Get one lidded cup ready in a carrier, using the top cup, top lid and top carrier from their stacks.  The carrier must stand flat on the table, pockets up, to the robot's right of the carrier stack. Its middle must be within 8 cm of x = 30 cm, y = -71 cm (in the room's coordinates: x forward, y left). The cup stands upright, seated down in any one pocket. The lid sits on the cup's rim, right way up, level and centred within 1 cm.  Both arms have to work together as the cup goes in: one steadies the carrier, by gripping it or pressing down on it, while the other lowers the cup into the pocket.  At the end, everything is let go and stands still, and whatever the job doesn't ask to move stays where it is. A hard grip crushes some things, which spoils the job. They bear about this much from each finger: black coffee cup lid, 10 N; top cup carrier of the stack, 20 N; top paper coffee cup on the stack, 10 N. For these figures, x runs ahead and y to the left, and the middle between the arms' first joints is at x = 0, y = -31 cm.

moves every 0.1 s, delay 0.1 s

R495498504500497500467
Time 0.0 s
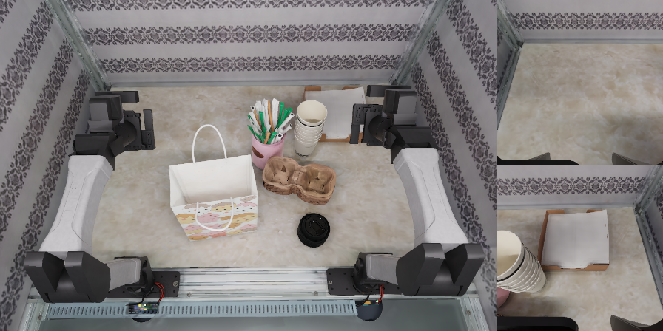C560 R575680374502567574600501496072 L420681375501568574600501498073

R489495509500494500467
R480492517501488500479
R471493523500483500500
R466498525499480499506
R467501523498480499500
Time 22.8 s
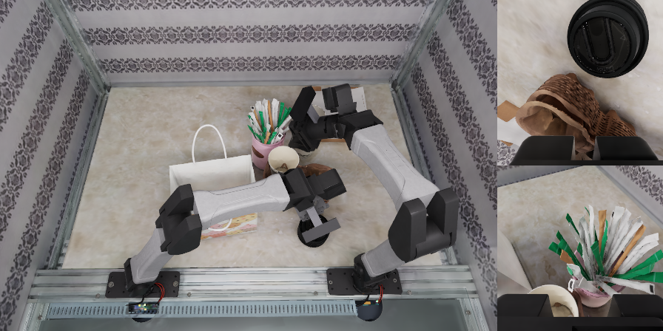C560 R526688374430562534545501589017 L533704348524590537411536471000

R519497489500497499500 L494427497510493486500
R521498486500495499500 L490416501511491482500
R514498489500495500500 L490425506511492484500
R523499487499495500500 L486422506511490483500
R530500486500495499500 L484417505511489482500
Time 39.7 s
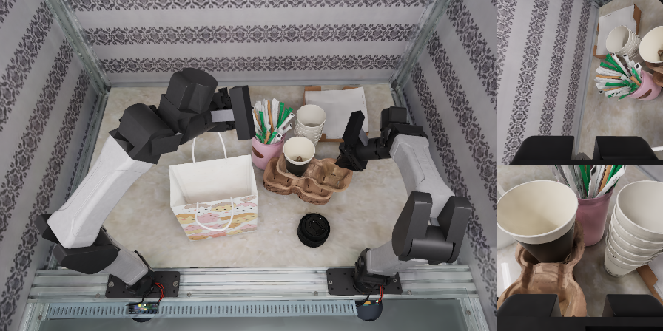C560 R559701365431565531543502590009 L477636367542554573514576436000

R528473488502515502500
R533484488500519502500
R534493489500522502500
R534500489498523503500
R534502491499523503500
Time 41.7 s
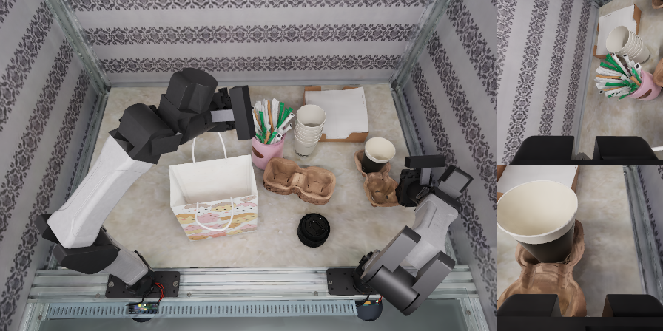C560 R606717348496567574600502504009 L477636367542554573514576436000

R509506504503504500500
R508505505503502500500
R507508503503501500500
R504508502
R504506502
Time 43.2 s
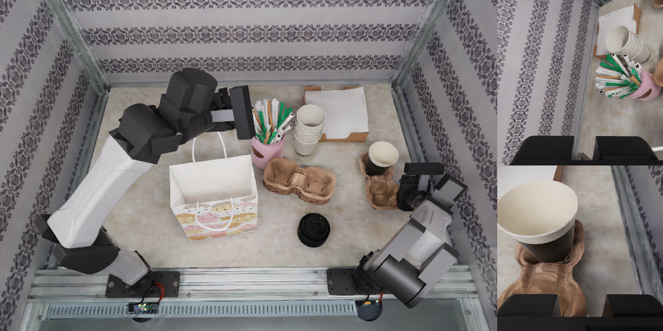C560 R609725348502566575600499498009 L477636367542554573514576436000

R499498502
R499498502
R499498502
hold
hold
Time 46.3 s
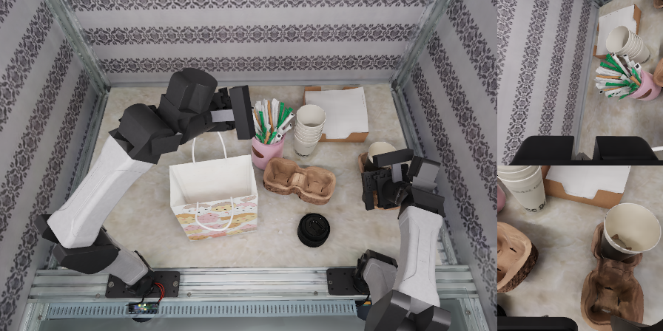C560 R582707340488577563598497521072 L477636367542554573514576436000

R464509467484500497500
R466507468485501497500
R468504470486502496500
R469502473488502496500
R483502481491504496500
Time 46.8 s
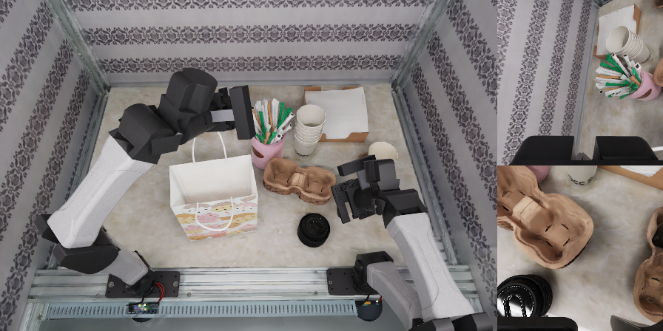C560 R563709330483587547594500535072 L477636367542554573514576436000

R486503483492505496500
R488503485493505496500
R483502484493502497500
R485501487494502497500
R489501489496503498500
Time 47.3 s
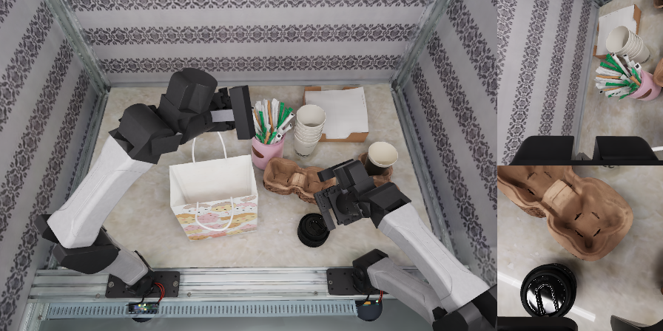C560 R554709324484591537593500538072 L477636367542554573514576436000

R494501492497503498500
R496501493498503498500
R496500494498502498500
R495500494498501498500
R494500494498501498500
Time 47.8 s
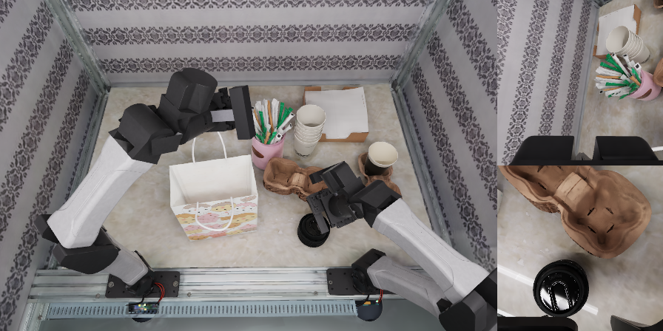C560 R550710322485593534592501538072 L477636367542554573514576436000

R495501494498501498500
R496501494
R499500496
R501500497
R502500498
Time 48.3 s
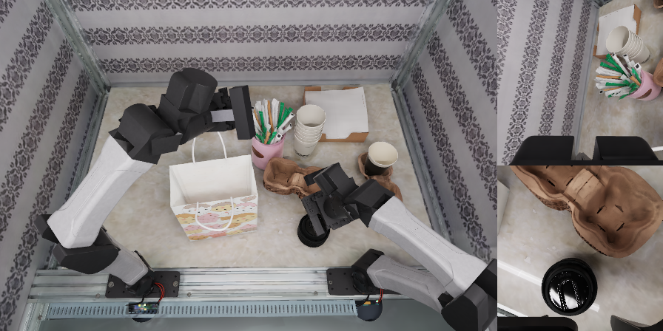C560 R548710321485594532592501539072 L477636367542554573514576436000

R502500499
R502500498
R502500498
R502500499
R502500499
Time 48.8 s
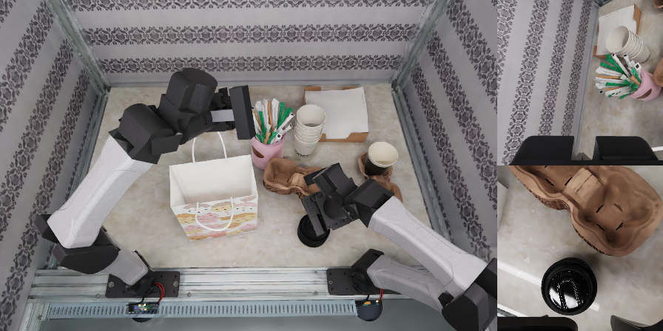C560 R548710320486594532593501538072 L477636367542554573514576436000

hold
hold
hold
hold
R491505505500497500500
R485510509500496500500
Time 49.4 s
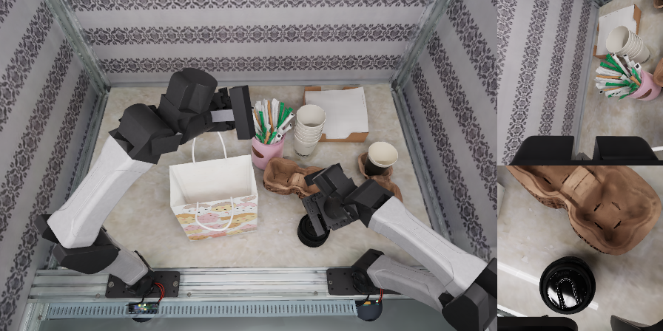C560 R548710320488594532593500537072 L477636367542554573514576436000

R483511510500496500500
R483512512501497502500
R485511512502498502500
R487512510502498502500
R490514507
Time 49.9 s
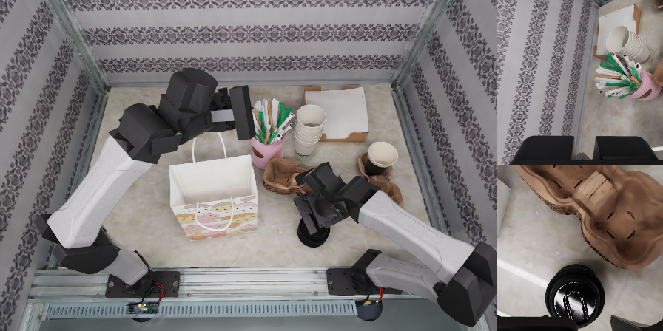C560 R543713323487594530591499541072 L477636367542554573514576436000

R494515504
R498516502
R499517500
R500517500
R500517500
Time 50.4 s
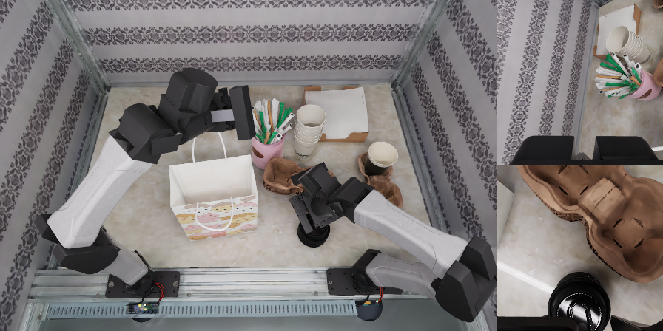C560 R541716324485594532591500542072 L477636367542554573514576436000

R500515499
R500512500
R500509499
R501509499
R501509499
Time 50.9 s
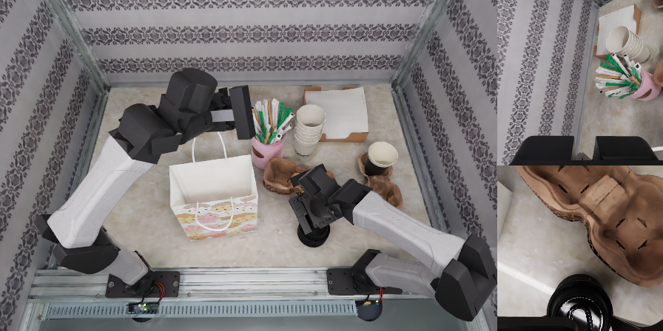C560 R541717325485594532591500542072 L477636367542554573514576436000

R502509498
R502507498
R501504499
hold
hold
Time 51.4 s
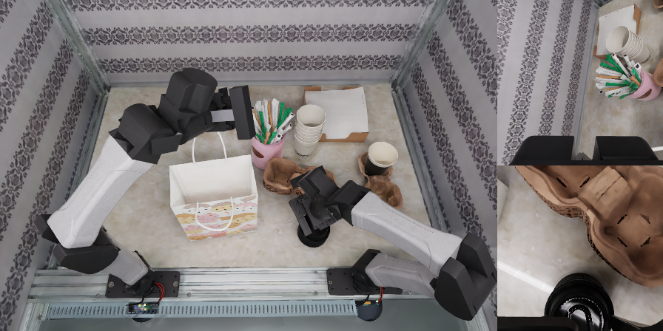C560 R541719324486594531591500543072 L477636367542554573514576436000

hold
hold
hold
R500500500499500500495
R500500500499500500495
R500500500499500500495
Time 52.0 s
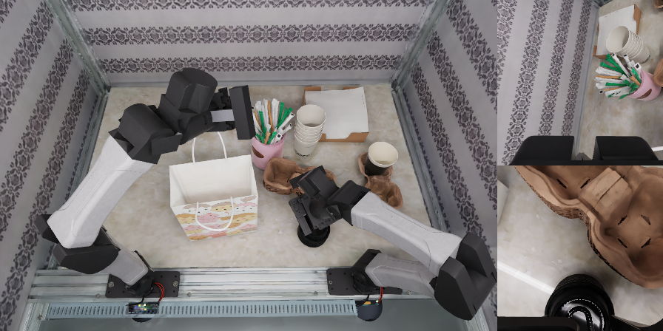C560 R541720324486594531591500543069 L477636367542554573514576436000

R500499500500500500495
R500499499500500500495
R500499499500500500495
R500499500500500500508
hold
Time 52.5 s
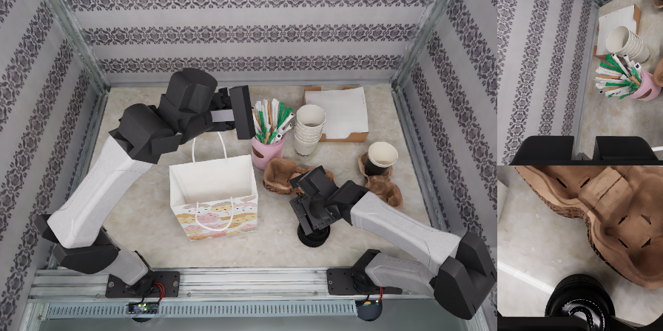C560 R541720324486594531591500543065 L477636367542554573514576436000

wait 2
R500496500
R500492500
R500484500
R500475501
R499462502
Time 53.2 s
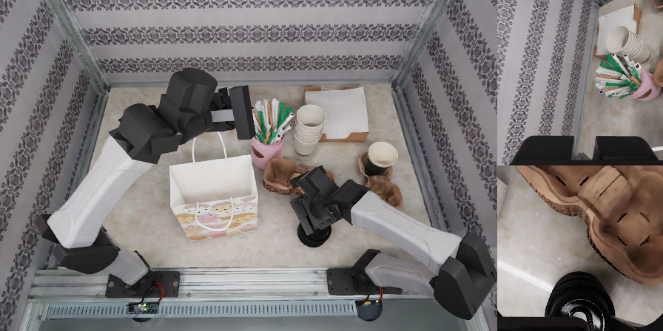C560 R542718324487594530591499543065 L477636367542554573514576436000

R499453501
R507446504500502501500
R516444507499505500500
R528460513498511498500
R536478516496514497500
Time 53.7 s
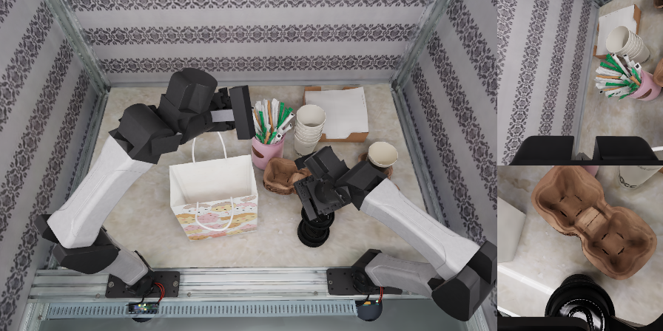C560 R542699329484592535593502538065 L477636367542554573514576436000

R534494513495513496500
R533499515496513497500
R530496521499512499500
R528495525501513500500
R530495529501514500500
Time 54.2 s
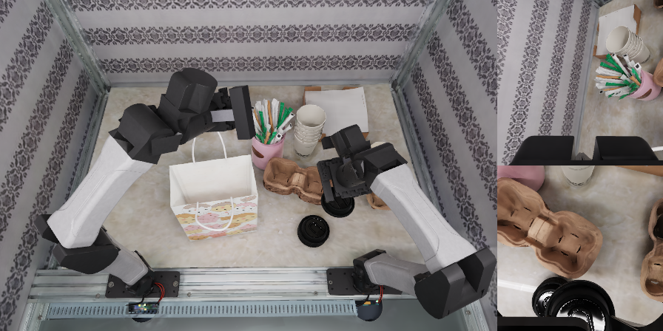C560 R556696336495595532599500515065 L477636367542554573514576436000

R529495531502514501500
R528495532503513501500
R529494534504513501500
R529494535504514500500
R528494535504514500500
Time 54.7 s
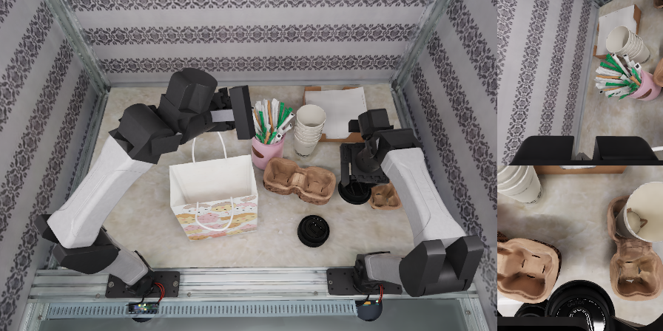C560 R569697345503595530600499492065 L477636367542554573514576436000

R530495535505515500500
R531495535505516500500
R531495534504516500500
R528495533504515499500
R524495529504514499500
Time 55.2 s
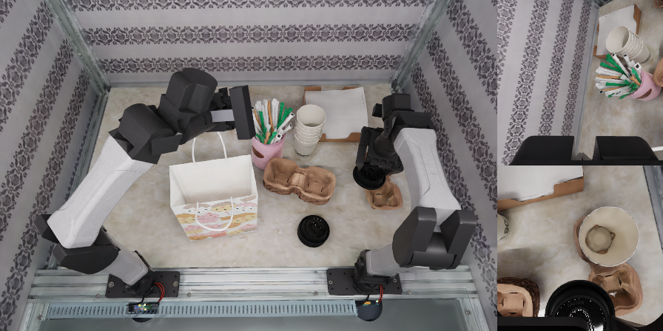C560 R582697356509595529596500471065 L477636367542554573514576436000

R522495524504512499500
R520495521504511499500
R517495518503510498500
R512496515503507498500
R511496513503506498500
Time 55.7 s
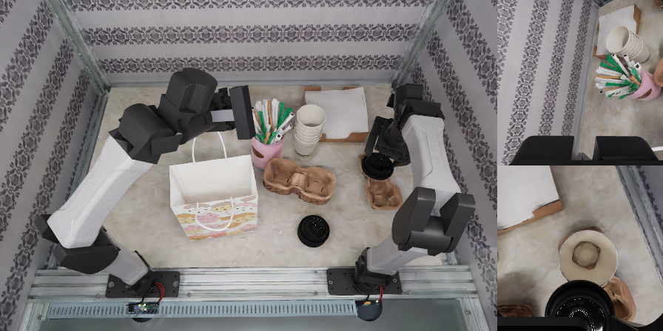C560 R589697362512595528591500459065 L477636367542554573514576436000

R511496512503506498500
R513496513503506498500
R513496513503506498500
R512496513502506499500
R511496511502506499500
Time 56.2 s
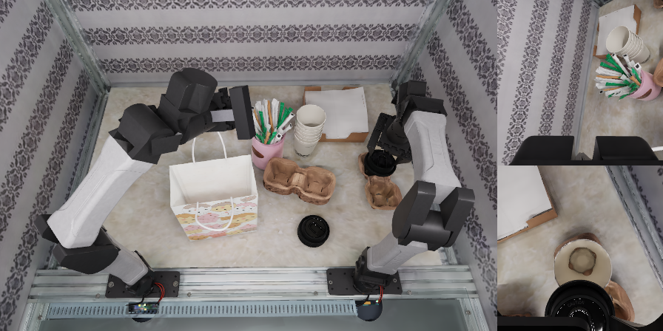C560 R591697365514595528589500455065 L477636367542554573514576436000

R508496509502504498500
R506497505502503498500
R505497504502502498500
R504497504
R504497505
R504497505
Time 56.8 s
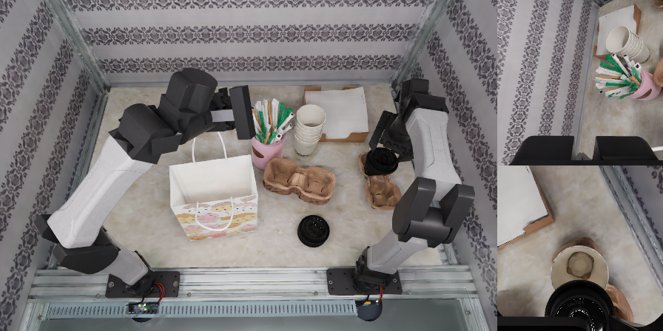C560 R593696366515595528588500452065 L477636367542554573514576436000

R503497505
R502498504
R501499502
hold
hold
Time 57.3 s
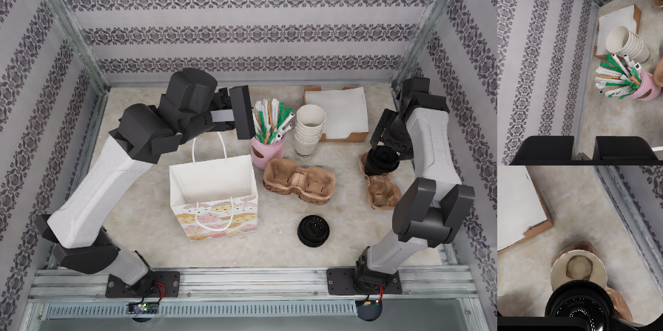C560 R593695367517594529587500451065 L477636367542554573514576436000

hold
R505504509
R508506515
R510507518
R508508516
R506506512
R504505510
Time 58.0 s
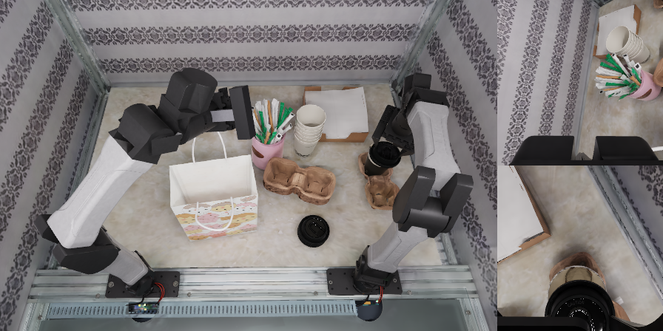C560 R597698372517594528586499449065 L477636367542554573514576436000

R503504509
R502505507
R501506505
R500508502
R499510500
